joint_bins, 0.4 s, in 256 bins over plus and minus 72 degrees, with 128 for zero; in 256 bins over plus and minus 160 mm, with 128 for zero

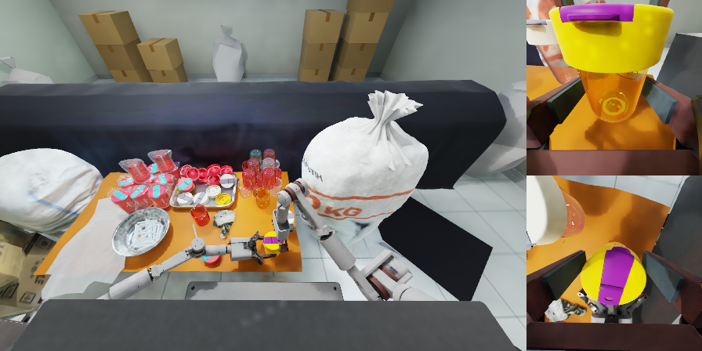R joints 129 -96 -125 -81 18 115 117, 434 -63 92, 1 -1 -100, -98 -22 -1, 75. L joints -90 -75 141 -89 -89 29 87, 430 -41 48, 18 -94 -28, -98 -19 0, 71. Torso joints 193. Base. Camera 115 -1 842, 68 1 -73, 0 -100 0

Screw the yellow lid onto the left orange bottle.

128 128 128 128 128 128 128 255 128 128 128 128 127 129 128 165 128 128 128 128
